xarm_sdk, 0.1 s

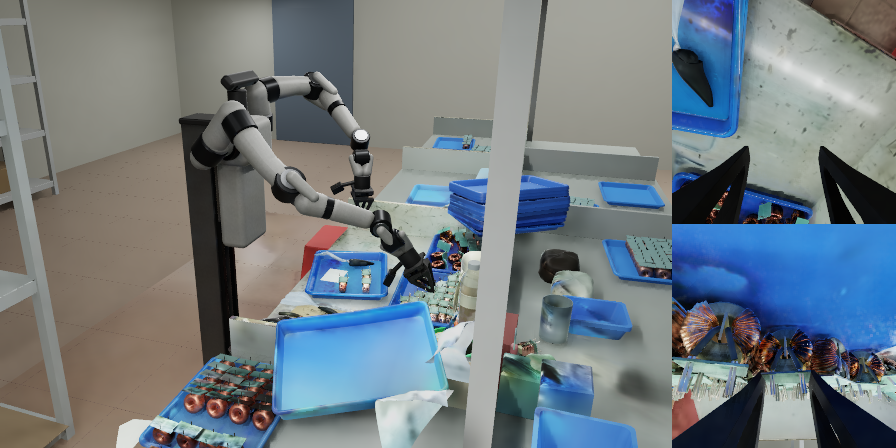R 639 -79 49, 62 7 -78, -13 99 -1, 35. L 328 227 149, 0 0 -100, -46 89 0, 55. Camera 902 -1662 823, -31 89 -34, 94 33 0
right.set_servo_cartesian([639.3, -78.7, 49.3, -179.3, 38.3, -172.1])
right.set_gripper_position(326)
left.set_servo_cartesian([328.0, 227.4, 149.5, 179.8, 0.0, -152.9])
left.set_gripper_position(515)

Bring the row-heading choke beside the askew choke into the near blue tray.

right.set_servo_cartesian([637.4, -78.8, 57.6, -179.3, 38.3, -172.1])
right.set_gripper_position(191)
left.set_servo_cartesian([328.1, 227.3, 149.5, 179.8, 0.1, -152.8])
left.set_gripper_position(518)
